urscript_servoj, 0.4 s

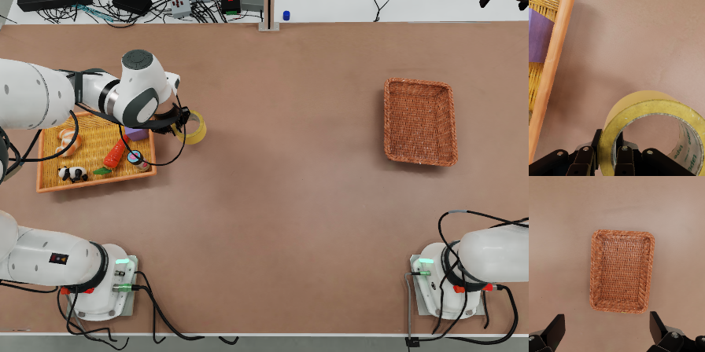R joints 0 0 -2 -88 4 86 2, 541 -519 487, -2 6 -100, -5 -100 -6, 89. L joints -9 6 -17 -142 5 147 -60, 431 324 104, 0 1 -100, 50 -86 -1, 19. Camera -71 22 1042, 34 1 -94, 0 -100 -1
servoj([0.0006, -0.0075, -0.0287, -1.5279, 0.0612, 1.4999, 0.0265]) # right
rq_move(0) # right
servoj([-0.1563, 0.1063, -0.3048, -2.4699, 0.0895, 2.5714, -1.0455]) # left
rq_move(202) # left

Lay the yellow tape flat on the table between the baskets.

servoj([-0.1773, 0.2809, -0.2638, -2.4462, 0.1936, 2.7175, -1.1344]) # left
rq_move(254) # left
